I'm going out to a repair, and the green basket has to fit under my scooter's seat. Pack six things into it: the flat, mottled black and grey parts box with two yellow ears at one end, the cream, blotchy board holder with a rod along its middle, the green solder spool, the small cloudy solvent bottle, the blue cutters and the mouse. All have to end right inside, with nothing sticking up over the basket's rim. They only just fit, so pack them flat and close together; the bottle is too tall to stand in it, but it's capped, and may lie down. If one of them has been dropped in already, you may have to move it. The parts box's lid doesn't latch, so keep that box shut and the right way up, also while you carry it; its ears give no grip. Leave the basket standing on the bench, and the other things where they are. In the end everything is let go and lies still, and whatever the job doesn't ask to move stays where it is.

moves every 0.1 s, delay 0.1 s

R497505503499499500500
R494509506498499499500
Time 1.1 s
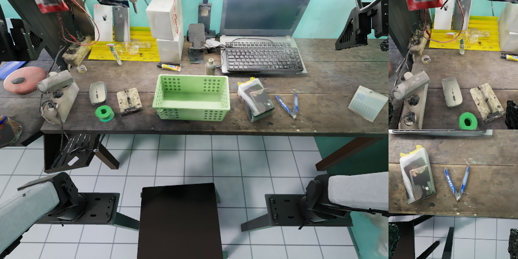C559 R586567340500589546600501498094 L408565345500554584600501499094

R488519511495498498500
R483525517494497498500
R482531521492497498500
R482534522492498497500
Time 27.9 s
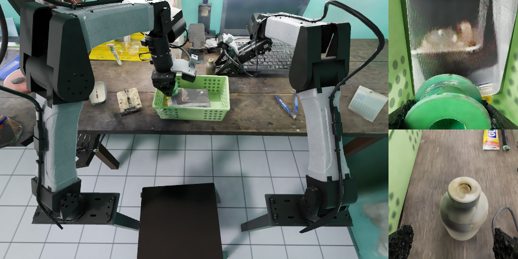C559 R520631395420560499504507600070 L479628365507600497494497400055

R489496509506502497500 L497510506
R489497508505502497500 L497509506
R489496508505502497500 L497509506
R490497508505502497500 L496509505
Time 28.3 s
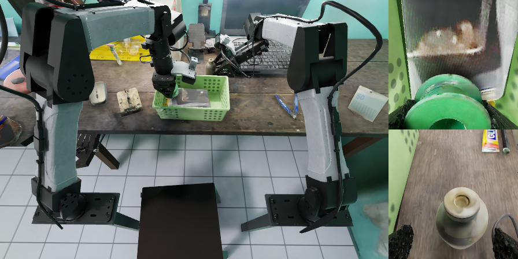C559 R518632395420560500504507600070 L479630365507600497494498400055

R492498507505502497500 L496507505
R494497507505502497500 L496506505
R496497507504502497500 L496505505
R496494508505502498500 L496505505
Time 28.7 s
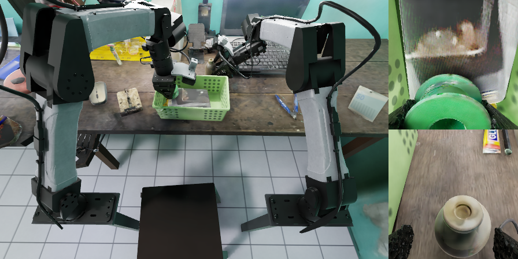C559 R516632395420561500505507600070 L479631365507600497494498400055

R496494508505502498500 L496504504
R496494508505502498500 L498501504
R497493506504501498500 L498500503
R498492504504501499500 L497500502
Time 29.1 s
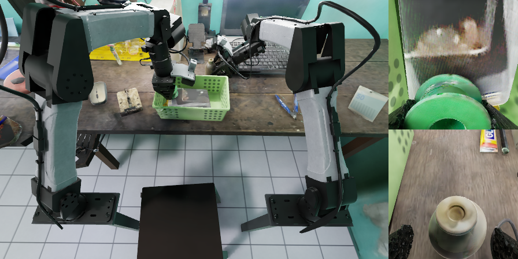C559 R516633396421561501506505600070 L479632365508600498494498400055

R499492503503500499500 L498500502
R500492503 L498500501
R500494502
R500496502
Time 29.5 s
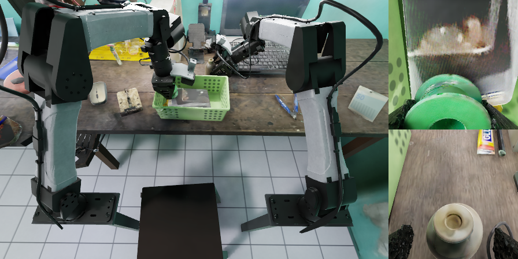C559 R515632397422562503506503600070 L479632365508600498495499400055

R500496501
R500496501
R500497501
R500498500
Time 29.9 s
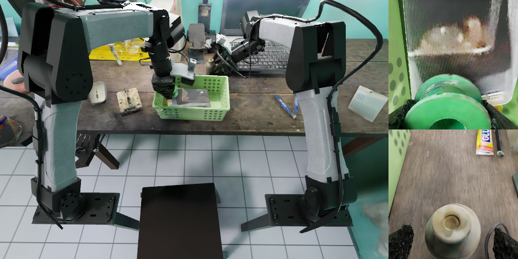C559 R515632397422562503506503600070 L479632366508600498495499400055

hold
R500502498
R500502498
R500502498
R500502498
R500502499
R500502499
R500502499
R500502499499500500460 L500500500500500500514
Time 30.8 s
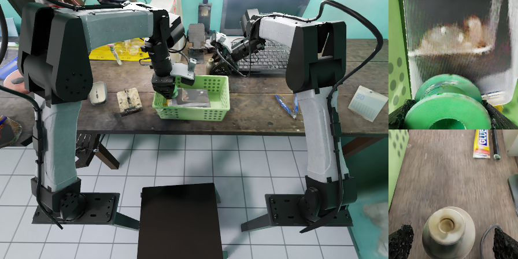C559 R515631398422562504506501600070 L479632366508600499495499400055

R500502499499500500460 L500500500500500500508
R500502499499500500460 L500500500500500500507
R500501499500500500462
R500501499500500500462 L502500498
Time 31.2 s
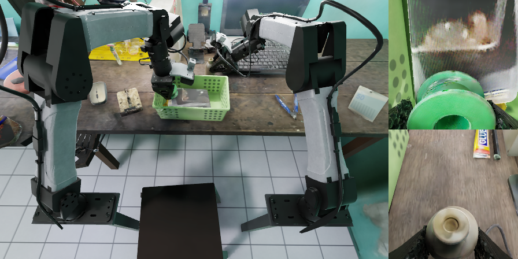C559 R515631398422562504506501600038 L478632366507600500495500400063

R500502499500500500462 L502500498
L502500498
L502500498
R500502499 L502500498
L502500498
L501500498
L501500498
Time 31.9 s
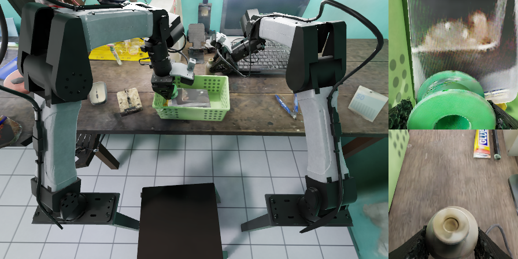C559 R515631398422562504506501600038 L478632366507600500495500400063

L501500498
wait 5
R500495499 L500492498499500500500
R500489498 L499486496498500501500
R500478498500501501490 L498471494497500501500
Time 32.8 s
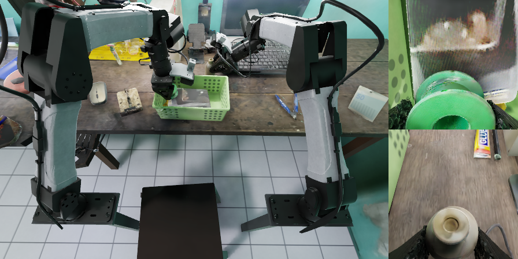C559 R515631398422562504506501600038 L478632366507600499495499400063

R500466498 L497457493497500501500
R500455498499503500490 L497452496498495501500
R500447499498505499490 L496454495499490501500
R500444501496508496490 L491465496500483502500
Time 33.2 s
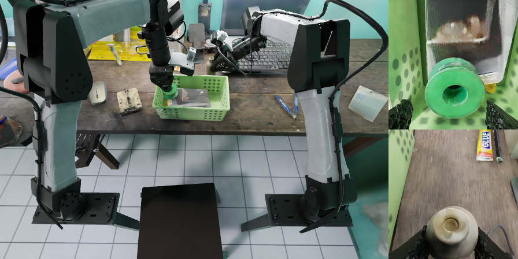C559 R516627396422563503507503600038 L478621367508600500497501400063

R500446501493511494490 L486475498501477502500
R501455498490514492490 L476483500502474502500
R502464495487517490490 L468487503503472503500
R504472491485519489490 L459494505504470503500
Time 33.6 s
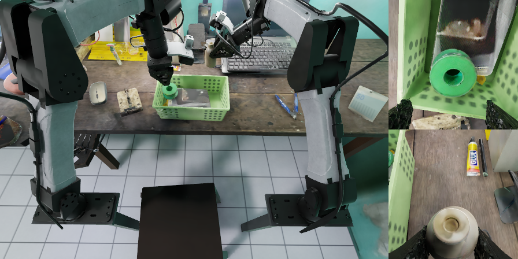C559 R515614398426567507515507599038 L476615366508600502515500401063

R504473491486520488490 L457499510506469503500
R505476489486520488490 L459501512507469503500
R505475487487521488490 L463501515508470503500
R506478484487521488490 L464500517509470502500
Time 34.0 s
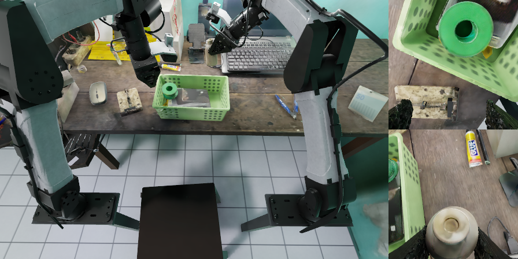C559 R514609395435576508531517593038 L463615365505600502542500409063

R507482482488522488490 L464500516510470502500
R507482481489522488490 L462500516510470502500
R507484479490522488490 L462499516511470501500
R507488478490523487490 L463499517511470501500
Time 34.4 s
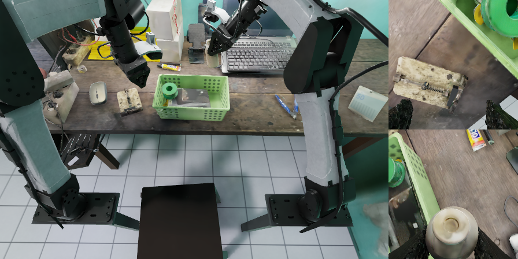C559 R514606389446584508549524584038 L453617366503600506565503424063

R508493478489523487490 L462499517511470501500
R508495479490524486490 L463499518511470501500
R509495480491524486490 L462499517511470501500
R510494478492524486490 L461499517511470500500
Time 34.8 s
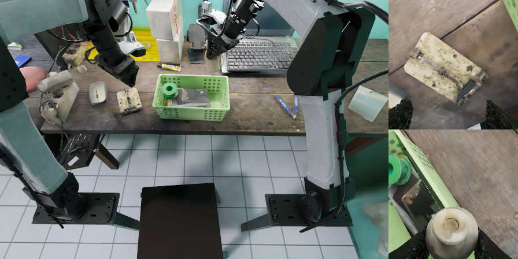C559 R513606381457590507565525571038 L442618367501599512584505446063

R511493477493525486490 L461499517512471500500
R511492476494525486490 L461499517512471500500
R511492476495525486490 L461498517512471500500
R511494477496525485490 L461498518512471499500
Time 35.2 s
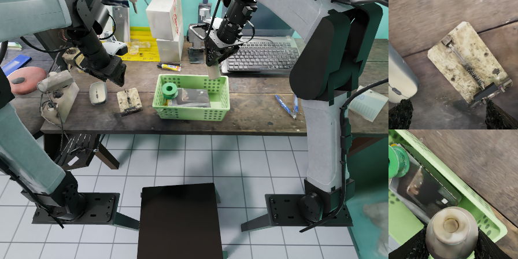C559 R514606373470595505580522556038 L431620368500599516595505471063

R511495478496526485490 L460498517512471499500
R511495486498520488490 L470497516510478500500
R512496489499519489490 L474496515510480501500
R514496490500518489490 L476495515510482501500
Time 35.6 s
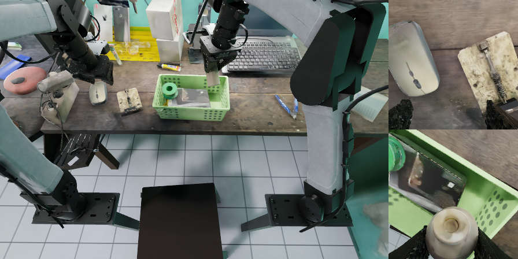C559 R513606366481598504590515540038 L422621369498598521600503495063

R513495490500517489490 L474496513509482501500
R511493492501514491490 L476495513509485502500
R510493494502513492490 L478495513508487502500
R511493495502512492490 L481495512508488502500
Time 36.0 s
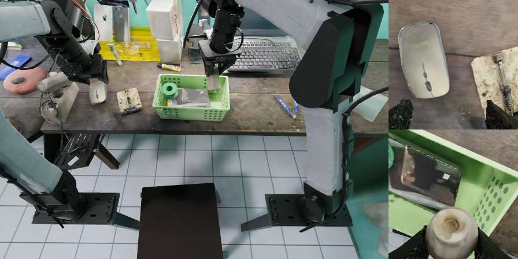C559 R513607363489599504595510529038 L417622370497597524600501508063

R511493495502511492490 L480495512508488502500
R511493495502511492490 L481495511507489502500
R511493495501511492490 L481494511507489502500
R511494495501511492490 L481494511507489502500
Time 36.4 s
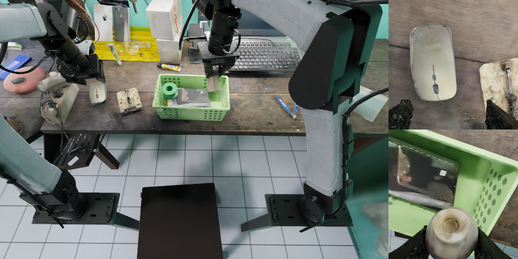C559 R514607361493600504597506522038 L414622371496597526599499517063

R511493496502509493490 L484495510507491502500
R510493499502506494490 L487494510506494503500
R510493500502505495490 L490494510506496503500
R510493501502504495490 L491493510506496503500
